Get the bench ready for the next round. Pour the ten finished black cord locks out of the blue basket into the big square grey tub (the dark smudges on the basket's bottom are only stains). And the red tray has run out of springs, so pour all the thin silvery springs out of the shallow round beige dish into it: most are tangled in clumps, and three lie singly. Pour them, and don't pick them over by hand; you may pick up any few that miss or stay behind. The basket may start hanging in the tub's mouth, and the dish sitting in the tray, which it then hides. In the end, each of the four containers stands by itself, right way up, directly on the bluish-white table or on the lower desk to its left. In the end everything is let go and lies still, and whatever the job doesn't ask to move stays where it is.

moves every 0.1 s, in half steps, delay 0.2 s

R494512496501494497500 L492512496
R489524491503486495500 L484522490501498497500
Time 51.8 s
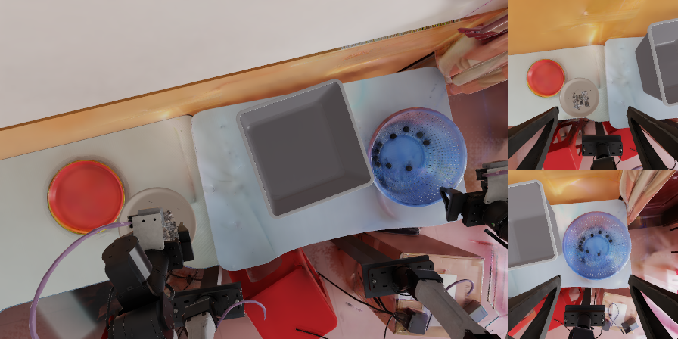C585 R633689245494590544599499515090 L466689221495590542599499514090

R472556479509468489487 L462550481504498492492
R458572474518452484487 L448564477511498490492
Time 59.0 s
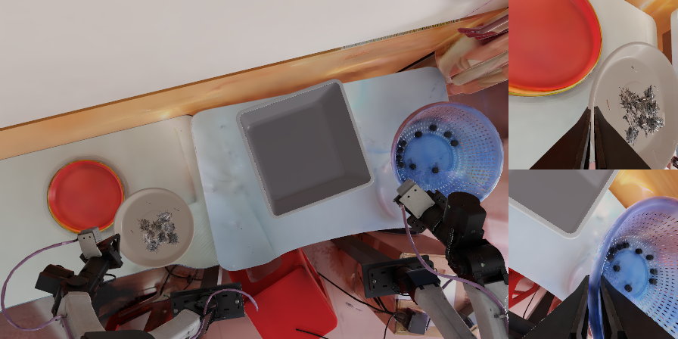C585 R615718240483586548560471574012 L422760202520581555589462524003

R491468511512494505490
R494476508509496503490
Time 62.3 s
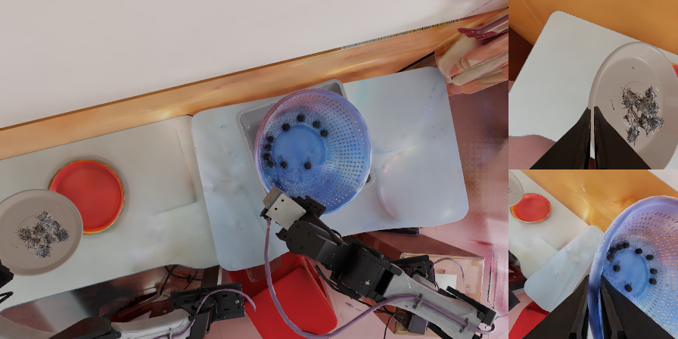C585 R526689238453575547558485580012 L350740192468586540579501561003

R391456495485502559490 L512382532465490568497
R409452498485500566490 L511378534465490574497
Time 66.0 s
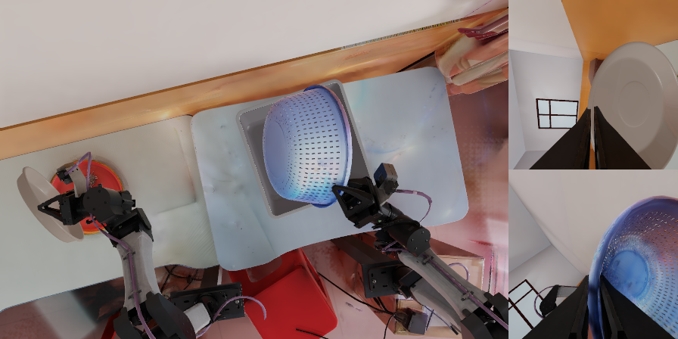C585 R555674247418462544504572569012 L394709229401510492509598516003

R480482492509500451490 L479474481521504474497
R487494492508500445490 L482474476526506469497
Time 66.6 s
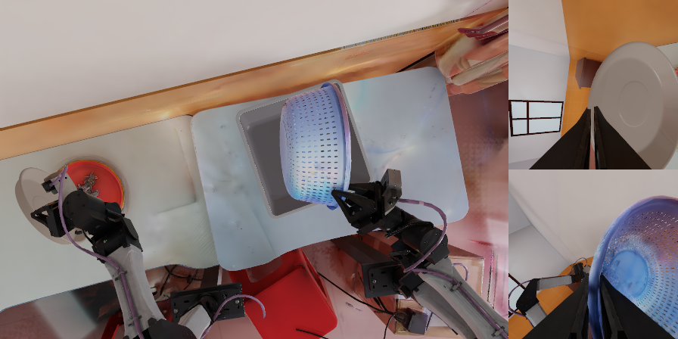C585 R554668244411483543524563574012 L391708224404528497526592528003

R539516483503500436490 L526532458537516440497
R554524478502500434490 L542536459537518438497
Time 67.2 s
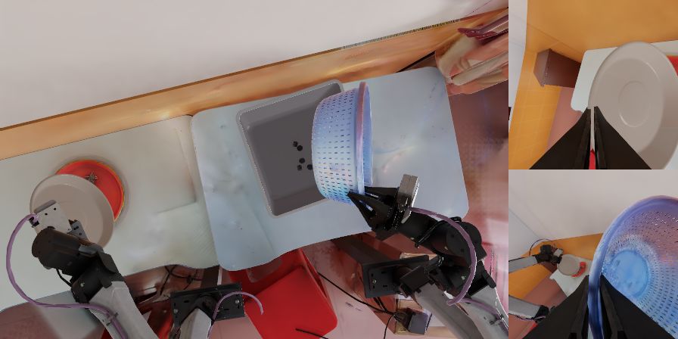C585 R563667244414520547551543575012 L393714212422561514560565546003

R617590458501496424490 L584602473530524436497
R618620456497494425490 L587596483530524438497
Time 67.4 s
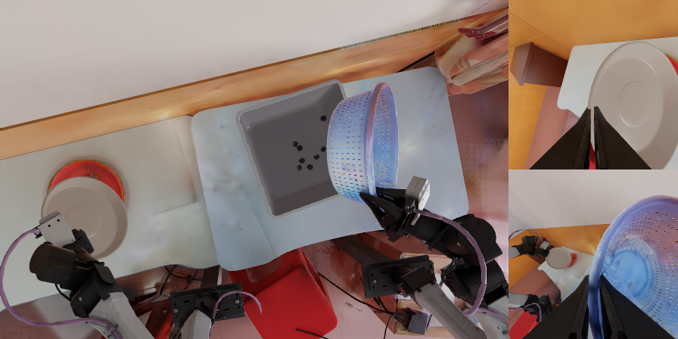C585 R571669244420533549559533574012 L397720207433571521570552548003

R616634456498494429490 L589590484531526440497
R622640461498494427490 L593584489531526440497
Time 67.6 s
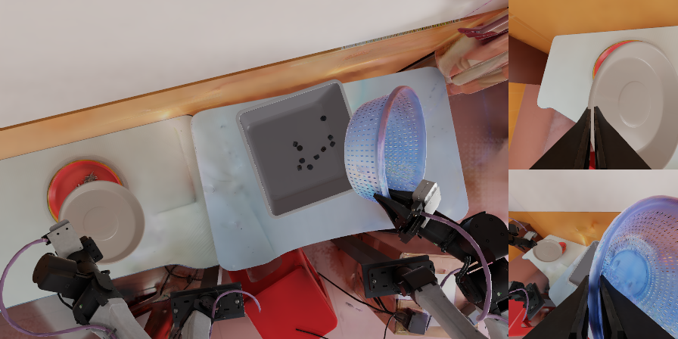C585 R580675242427546551565521573012 L402730203445579527579538549003

R627638463498494427490 L596584492530530438497
R616634469499494431490 L598592498530532436497
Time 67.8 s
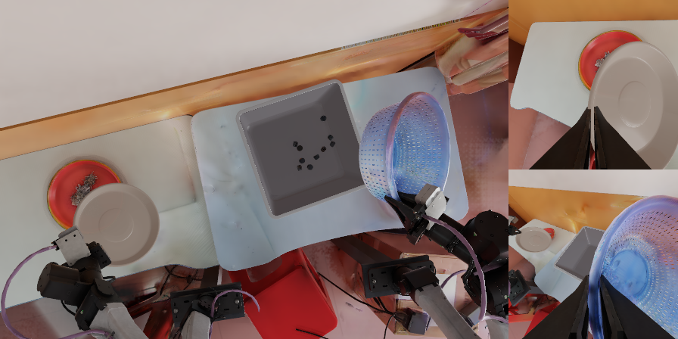C585 R590684240436557552568510572012 L408737201458584534584523548003

R604636471500492435490 L601596499527534433497
R580648474499492444490 L594588505526534437497
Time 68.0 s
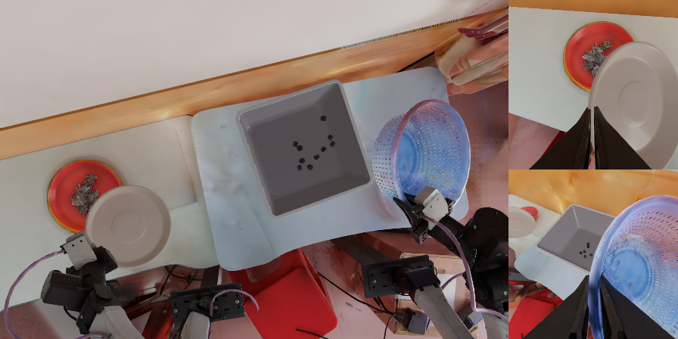C585 R600695239448567553570499571012 L412743199471586541588508546003

R565652481499494452490 L585578510525532440497
R553640494504496459490 L569560518521530449497
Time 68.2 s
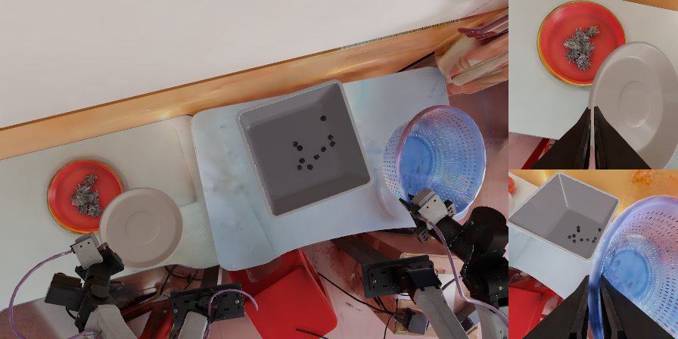C585 R608706237459575552569489571012 L418752197487588546591493541003

R545620504507498464490 L551546521520528458497
R535590516511498469490 L532530521519520473497
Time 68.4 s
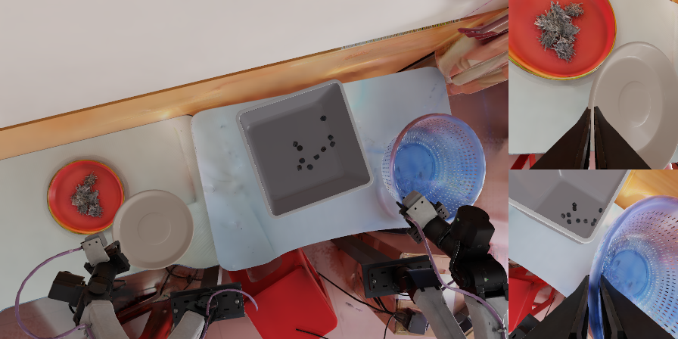C585 R612720233467581548566483573012 L423760197502588548591478535003

R525570519513500475490 L524524515517512482497
R515554520511500482490 L525520511514508485497
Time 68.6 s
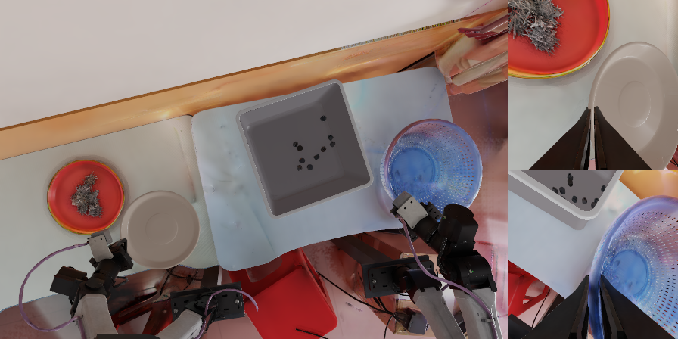C585 R616732232474584547564479574012 L425766198512586550591470529003

R507546515507498489490 L520520508513506487497
R502532512504498494490 L518518505509504489497
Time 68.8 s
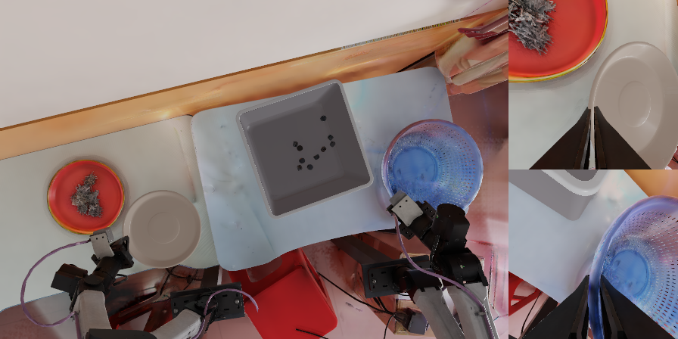C585 R618738233479584549563473572012 L426768199515585551591467526003

R499520509 L517514501508504491497
R497510505 L516508499504504492497
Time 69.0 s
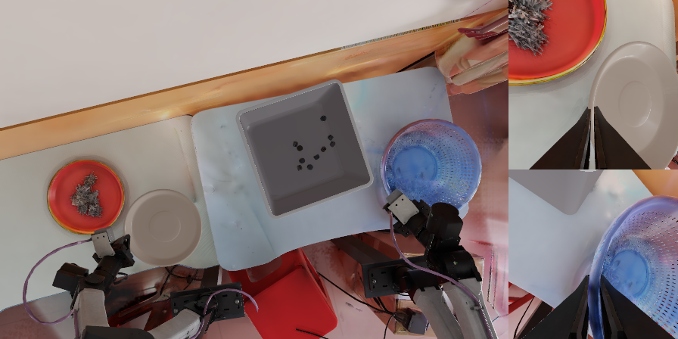C585 R618742234481584550563471572012 L427770200517583553590465525003

R498506501 L516506497504504492497
R497506497499496498538 L518506496502504493535
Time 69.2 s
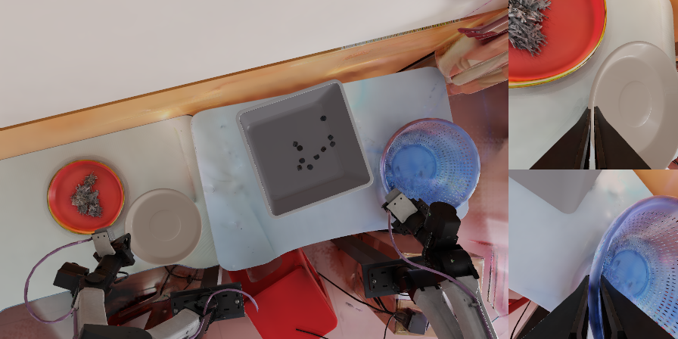C585 R619743235481583552563470572012 L427770200517582554590465525003

R498506494497496499538 L518506496502504493535
R497508490495498497528 L519504494501502491523
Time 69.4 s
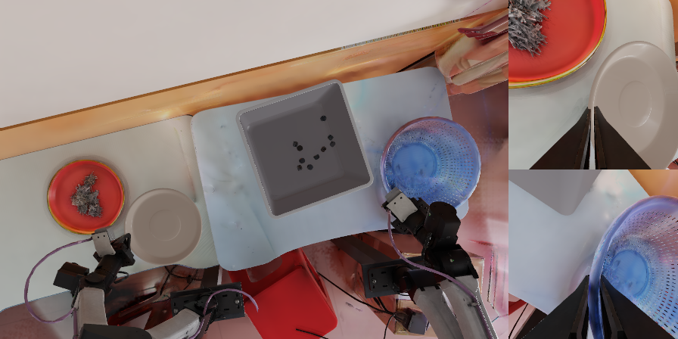C585 R619743236482583553563468571016 L426770200517582554590465524008

R497512484491498499500 L521504493501502489500
R497514484491498499500 L520502496501502489500
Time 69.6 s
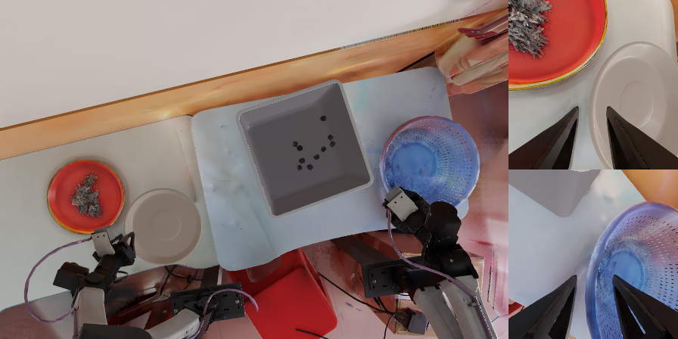C585 R619742237482581555562466570048 L426771201517582554591466524036

R499514484492500501500 L516500499501500491500
R500512485492500501500 L511496503503500495500
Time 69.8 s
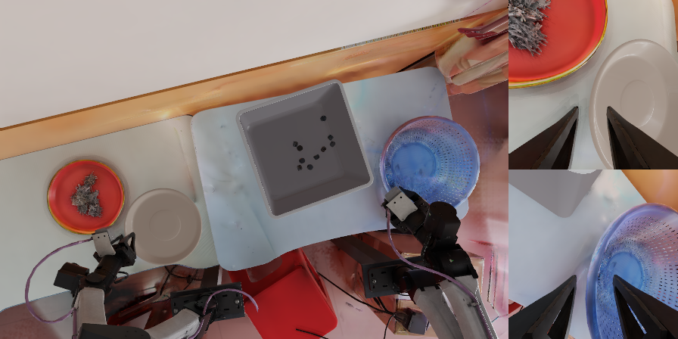C585 R618742237482582555562466571048 L426771200517582554591465523037

R500510487494500500500 L505496503
R500506494 L503496503
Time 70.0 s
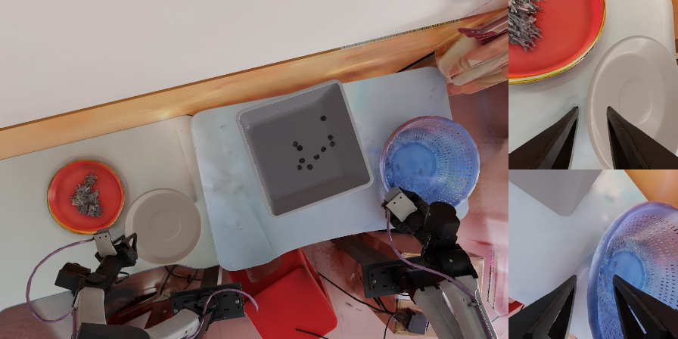C585 R618743236482582554562467571048 L428772200519582554590464523037

R499502496 L501496502
hold
